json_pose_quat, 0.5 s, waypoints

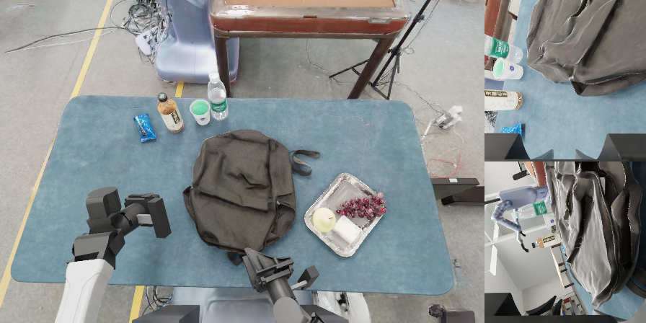R 239 -22 136, 88 37 -29, -35 10 -93, 48. L 397 256 154, 60 -39 -70, -79 -16 -59, 25. Camera 200 -17 885, 39 1 -92, -1 -100 -1
{"right": {"position": [0.239, -0.022, 0.136], "rotation": [0.530, -0.613, 0.521, -0.269], "gripper": 0.048}, "left": {"position": [0.397, 0.256, 0.154], "rotation": [0.075, -0.659, 0.644, -0.381], "gripper": 0.025}}

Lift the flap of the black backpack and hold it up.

{"right": {"position": [0.237, -0.026, 0.092], "rotation": [0.507, -0.619, 0.537, -0.269]}, "left": {"position": [0.396, 0.256, 0.149], "rotation": [0.069, -0.662, 0.645, -0.376], "gripper": 0.024}}
